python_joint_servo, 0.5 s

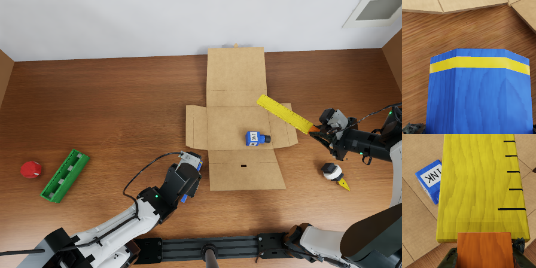R joints -38 88 68 -65 -52 -85, 301 -313 193, 53 59 -61, 75 -66 2, 20. L joints -46 78 24 2 -13 -15, 238 56 37, 57 -27 -78, -44 -90 -1, 53. Camera 68 20 797, 37 -1 -93, -4 -100 -1
right.servo_j([-0.665, 1.542, 1.182, -1.126, -0.907, -1.483])
right.gripper.move(0.020)
left.servo_j([-0.805, 1.357, 0.417, 0.028, -0.221, -0.255])
left.gripper.move(0.053)

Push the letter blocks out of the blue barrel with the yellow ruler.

right.servo_j([-0.658, 1.544, 1.174, -1.131, -0.904, -1.493])
right.gripper.move(0.016)
left.servo_j([-0.669, 1.122, 0.504, -0.214, -0.030, 0.023])
left.gripper.move(0.013)
